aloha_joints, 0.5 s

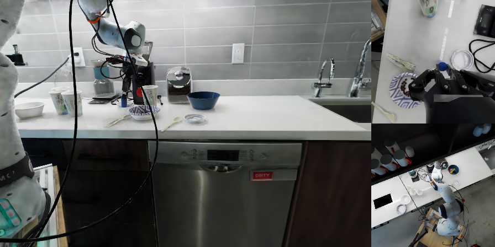R joints 29 30 15 -96 8 117 66, 440 470 78, -27 11 -96, 45 89 -3, 29. Camera 141 -564 297, 51 79 -34, 84 -55 -3
[0.508, 0.528, 0.258, -1.667, 0.142, 2.040, 1.152, 0.33]

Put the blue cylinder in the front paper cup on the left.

[0.465, 0.428, 0.355, -1.563, 0.268, 1.726, 1.033, 0.00]
